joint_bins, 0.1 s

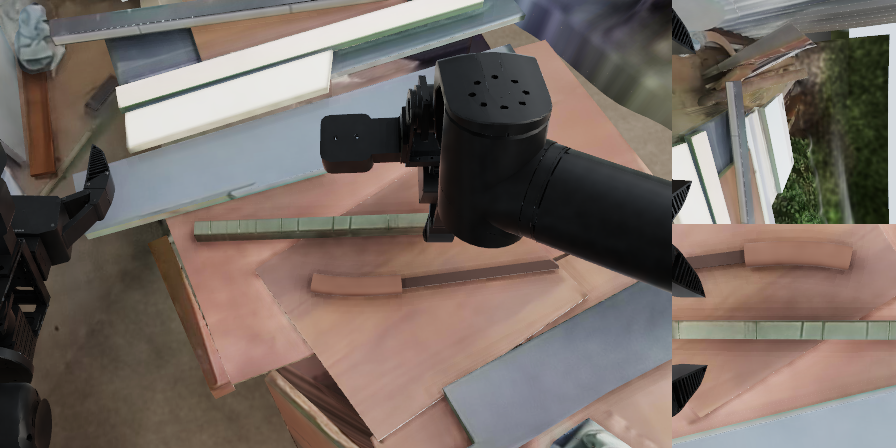R joints -57 -29 81 -81 10 56 65, 482 -164 45, 1 0 -100, 100 -9 1, 55. L joints -1 12 -5 -88 9 10 -3, 578 238 113, 95 -13 -28, -14 -99 -1, 94. Camera 138 -13 908, 36 -4 -93, -12 -99 0

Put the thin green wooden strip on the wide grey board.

130 131 128 136 128 123 125 142 128 128 128 128 128 128 128 255
